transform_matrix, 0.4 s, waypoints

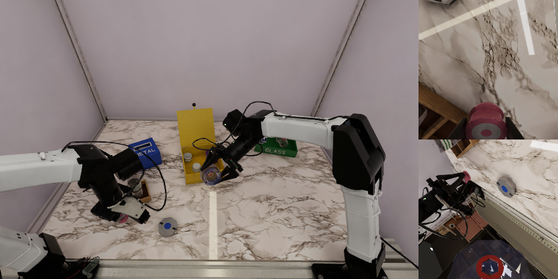R 233 -8 164, -47 73 -50, -23 -64 -73, 61. L 148 264 66, 1 -1 -100, -94 34 -1, 37. Camera -163 4 643, 76 -1 -65, 0 -100 2
right matrix: 0.854 -0.228 -0.468 0.233 0.230 -0.642 0.731 -0.008 -0.468 -0.732 -0.496 0.164; gripper: 0.061
left matrix: -0.344 -0.939 0.010 0.148 -0.939 0.344 -0.005 0.264 0.001 -0.012 -1.000 0.066; gripper: 0.037

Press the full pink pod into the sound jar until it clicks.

right matrix: 0.676 -0.494 -0.547 0.200 0.068 -0.697 0.713 -0.022 -0.733 -0.520 -0.438 0.158; gripper: 0.020
left matrix: -0.171 -0.985 0.010 0.145 -0.982 0.169 -0.089 0.216 0.086 -0.025 -0.996 0.122; gripper: 0.000
